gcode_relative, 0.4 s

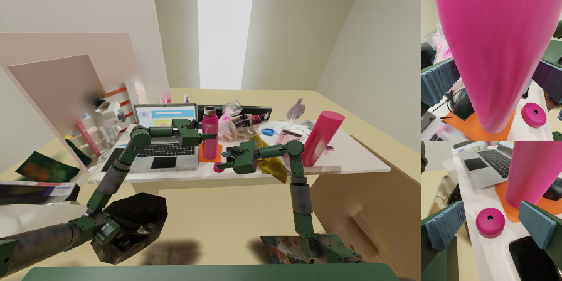R 583 -57 60, 29 82 -50, 94 -34 -1, 69. L 673 3 157, 42 -87 -25, -90 -43 0, 86. Base. Head 0 38. Camera 129 2 515, 80 -1 -60, -1 -100 1

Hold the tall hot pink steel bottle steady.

T1 G91 G1 X-0.4 Y0.3 Z-0.8 A0.0 B0.0 C0.0 S70.2
T2 G91 G1 X1.2 Y-1.4 Z0.3 A0.0 B0.0 C0.0 S32.7
